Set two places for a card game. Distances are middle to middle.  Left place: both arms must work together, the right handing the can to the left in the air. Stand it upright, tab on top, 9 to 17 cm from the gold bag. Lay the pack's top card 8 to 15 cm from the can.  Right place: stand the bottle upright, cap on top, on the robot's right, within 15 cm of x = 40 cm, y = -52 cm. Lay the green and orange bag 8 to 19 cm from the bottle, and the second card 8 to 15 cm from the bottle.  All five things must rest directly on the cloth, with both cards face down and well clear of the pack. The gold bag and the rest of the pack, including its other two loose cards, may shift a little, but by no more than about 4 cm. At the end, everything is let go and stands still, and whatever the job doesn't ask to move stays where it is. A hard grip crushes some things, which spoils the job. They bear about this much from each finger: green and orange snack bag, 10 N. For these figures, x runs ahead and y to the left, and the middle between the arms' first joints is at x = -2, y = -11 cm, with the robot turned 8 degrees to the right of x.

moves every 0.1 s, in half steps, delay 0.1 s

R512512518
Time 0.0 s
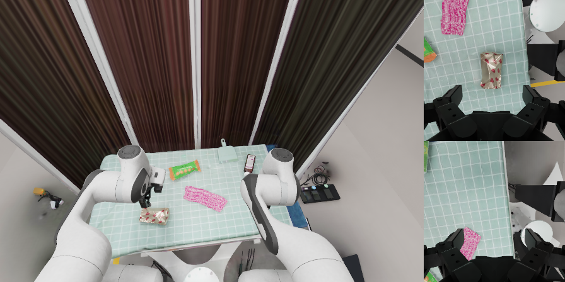C550 R559712346500600498500498400085e558626231 L439712349500600501495501400085e432628230

R524524535500502500500
R536536555500504500500
R537536559
R536530555500504498500
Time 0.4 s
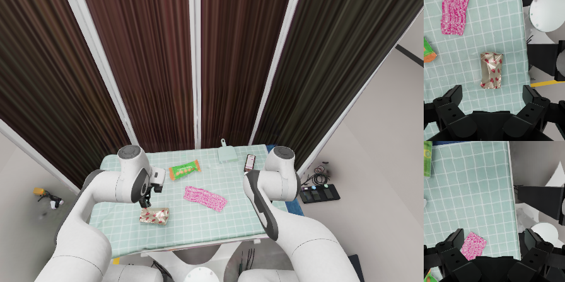C550 R565719354499600498498498400085e558623240 L439712349500600501495501400085e432628230

R536532553
R536534555500504500500
R535536557502504500500
R538534555
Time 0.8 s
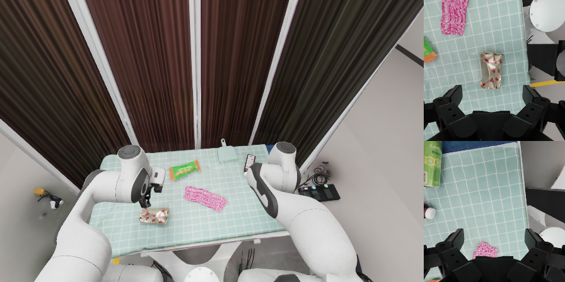C550 R572726365500600498494498400085e559620255 L439712349500600501495501400085e432628230

R536532555500502500500
R536532555500504500500
R535534557
R534534555500504500500
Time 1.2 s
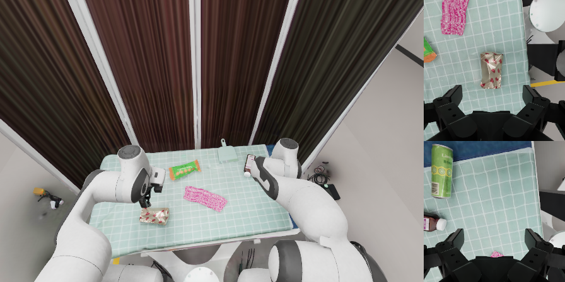C550 R579732376500600499492499400085e561619270 L439712349500600501495501400085e432628230

R534534555
R535534557500504500500
R533534557502504500500
R534534555
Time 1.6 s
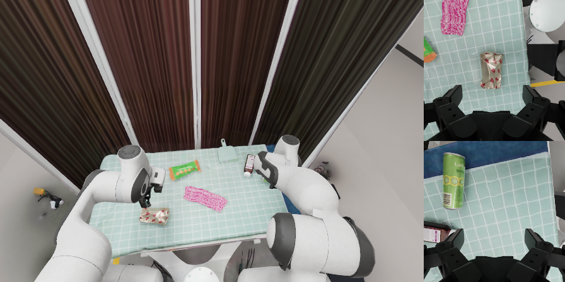C550 R586740387500600499489499401085e563622284 L439712349500600501495501400085e432628230

R534534555500504500500
R536536555
R535534557500504500500
R534536555502504502500
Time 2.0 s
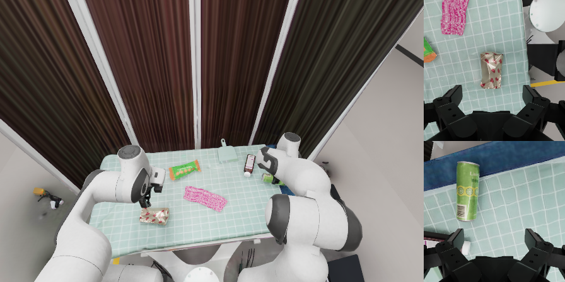C550 R593747397500600499486499401085e565627297 L439712349500600501495501400085e432628230

R532536552
R528536548502502500500
R518524534
R511522522500502500500
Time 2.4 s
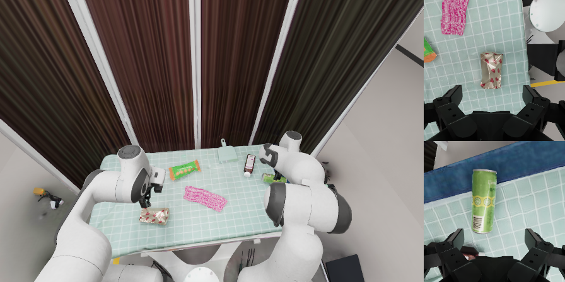C550 R599754406500600500484500401085e568632308 L439712349500600501495501400085e432628230

R508524513
R510528513
R506526513
R505516511
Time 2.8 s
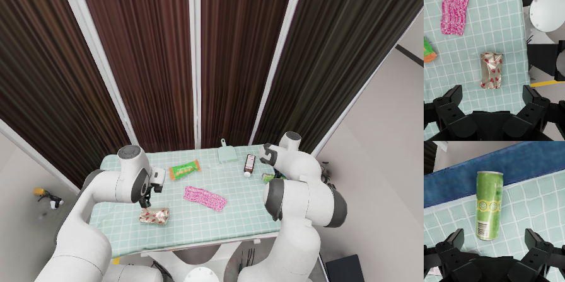C550 R601759409500600499484499401085e569635312 L439712349500600501495501400085e432628230

R505512509500502500500
R505514509
R503516508
R503516508
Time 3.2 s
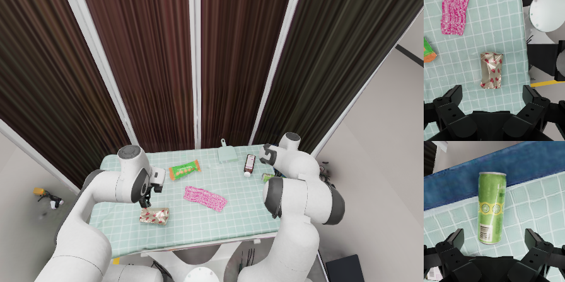C550 R601761410500600499483499402085e569637314 L439712349500600501495501400085e432628230

R503512506
R501506504
hold
hold
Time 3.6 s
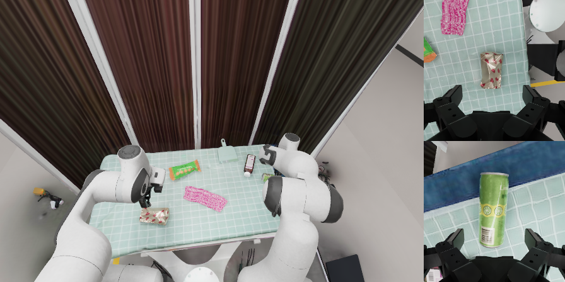C550 R602763410500600499483499402085e570639316 L439712349500600501495501400085e432628230

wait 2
R502524502502504502500
R503548504502508500500
R505568505500508500500
R503566504500508500500
R501550506
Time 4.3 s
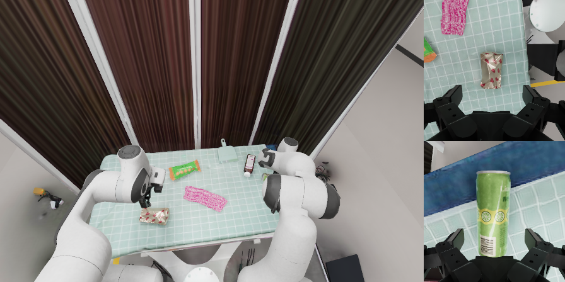C550 R602774411500600500477499403085e571642320 L439712349500600501495501400085e432628230

R502544502
R500538502
R500530502
R502516502
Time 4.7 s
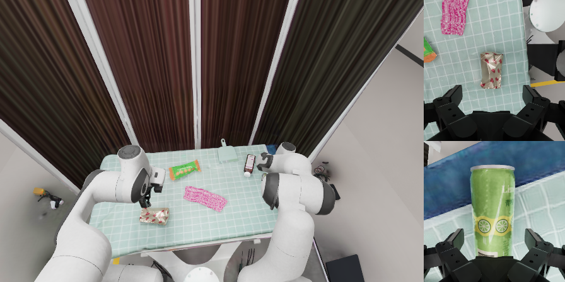C550 R602782411500600500476500403085e571646324 L439712349500600501495501400085e432628230

R500510502
R500506502500500500460
R500504502500500500460
R500502502500500500460
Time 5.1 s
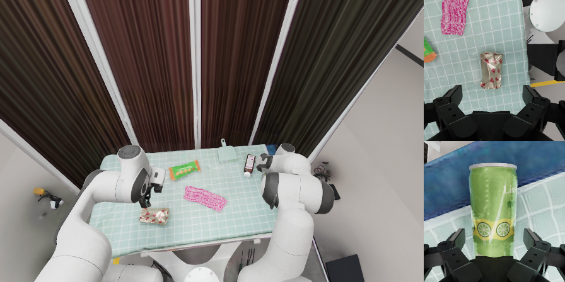C550 R602783411500600500476500403073e572647325 L439712349500600501495501400085e432628230

R502500500500500500460
R500502500500500500460
R500502500500500500460
R500476500500500500460
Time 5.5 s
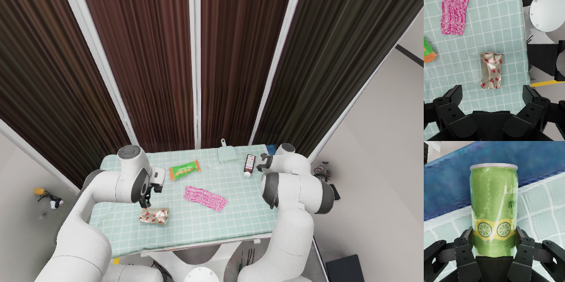C550 R602783411500600500476500403053e572646324 L439712349500600501495501400085e432628230

R500450500500500500460
R490430497500484500460
R481432490502468502490
R464456485503462504490
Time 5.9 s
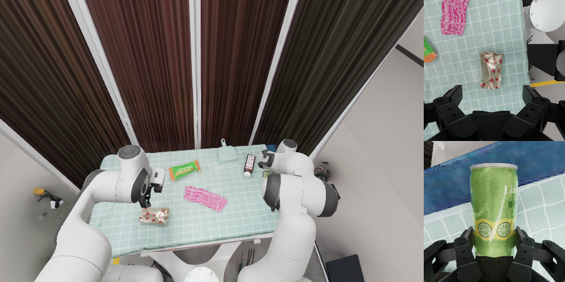C550 R600772411499600501488500401053e571642320 L439712349500600501495501400085e432628230

R458470483503462504490
R454476482503462504490
R452476484505462505490
R452480482505464505490
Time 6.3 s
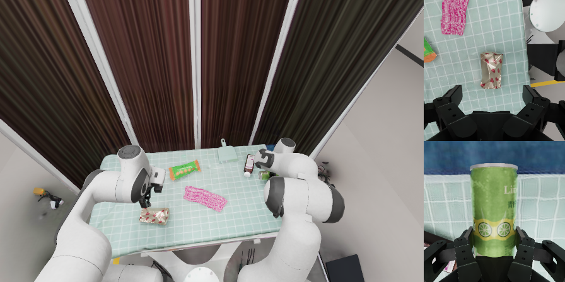C550 R591767408495600502517503401053e570637314 L439712349500600501495501400085e432628230

R452484482508464503490
R448486483508462503490
R448486483508462503490
R450486482505462505490
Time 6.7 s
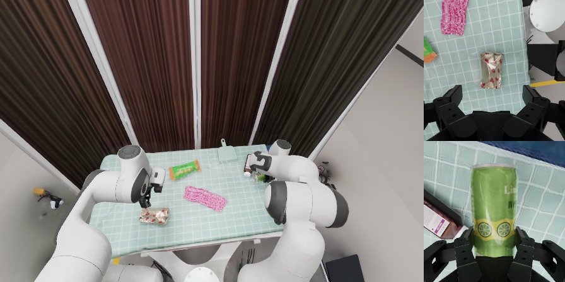C550 R580764404491600505543508410053e568633309 L439712349500600501495501400085e432628230

R450484484508462503490
R448486483508464503490
R448486483510464503490
R450488482508462503490
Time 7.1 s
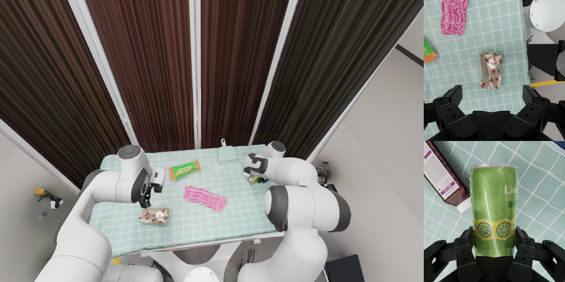C550 R569762401487599507566513426053e566630304 L439712349500600501495501400085e432628230

R452486482510462503490
R448486481510464503490
R448486483510464503490
R450486484510462501490
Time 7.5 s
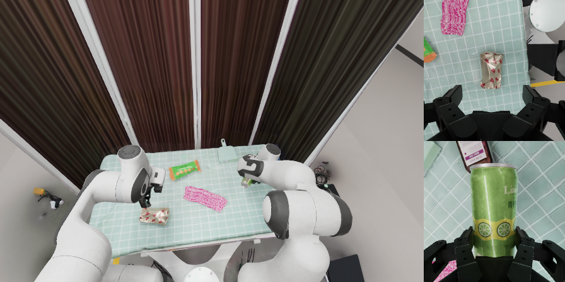C550 R558760397483598509584519449053e564627300 L439712349500600501495501400085e432628230

R449486486510462501490
R448486483512464501490 L507504511497504494500
R448486481512464501490 L513508524492506487500
R450486482512464501490 L523514543487510476500
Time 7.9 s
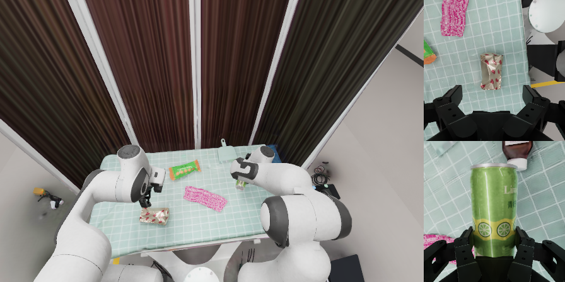C550 R547758394480597511595522476053e561626296 L440713350504600499493499400085e432626235

R450486482512464501490 L528516554485514472500
R450486484512464501490 L530516554486514468500
R450488484512464499490 L530514552486514468500
R450488484512464499490 L530514554486514468500
